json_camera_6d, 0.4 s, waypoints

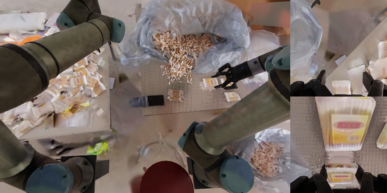R 381 -79 824, -65 32 69, 8 93 -35, 56. L -221 -268 811, -2 35 94, -66 70 -27, 71. Camera 762, 2 -35 -94
{"right": {"position": [0.381, -0.079, 0.824], "rotation": [0.753, 0.172, 0.635, 0.082, 0.933, -0.350], "gripper": 0.056}, "left": {"position": [-0.221, -0.268, 0.811], "rotation": [0.751, 0.623, -0.219, -0.660, 0.700, -0.274], "gripper": 0.071}}

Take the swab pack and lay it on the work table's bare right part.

{"right": {"position": [0.381, -0.077, 0.829], "rotation": [0.753, 0.173, 0.635, 0.082, 0.933, -0.352], "gripper": 0.016}, "left": {"position": [-0.269, -0.304, 0.847], "rotation": [0.817, 0.543, -0.194, -0.576, 0.762, -0.295], "gripper": 0.072}}
